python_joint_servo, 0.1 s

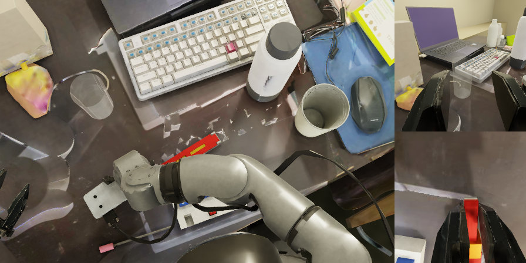R joints -91 14 87 43 35 55 43, 225 117 23, -3 12 -99, 97 26 0, 12. L joints 0 61 17 26 -61 -9 -76, 273 282 197, 68 -73 5, -74 -68 2, 40. Camera 108 26 984, 19 -6 -98, -30 -95 0
right.servo_j([-1.587, 0.251, 1.520, 0.744, 0.612, 0.957, 0.755])
right.gripper.move(0.012)
left.servo_j([-0.007, 1.061, 0.303, 0.457, -1.073, -0.161, -1.325])
left.gripper.move(0.040)

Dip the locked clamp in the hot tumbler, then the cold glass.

right.servo_j([-1.577, 0.242, 1.513, 0.758, 0.619, 0.975, 0.743])
right.gripper.move(0.000)
